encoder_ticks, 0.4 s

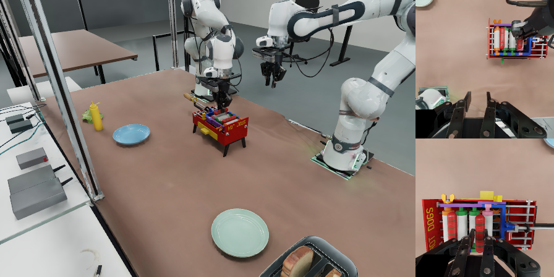R joints 39 20 23 -106 -11 125 70, 316 18 195, 0 0 -100, -5 -100 0, 21. L joints -44 -34 -18 -141 -12 108 -53, 153 179 339, 0 0 -100, -4 -100 0, 32. Camera 1126 908 806, -53 -65 -55, -78 63 0
2487,2270,2313,839,1924,3468,2847,21,1543,1659,1844,444,1913,3275,1447,32

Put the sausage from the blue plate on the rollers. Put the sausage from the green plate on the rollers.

2487,2279,2312,830,1919,3484,2850,0,1542,1659,1845,444,1913,3277,1451,31
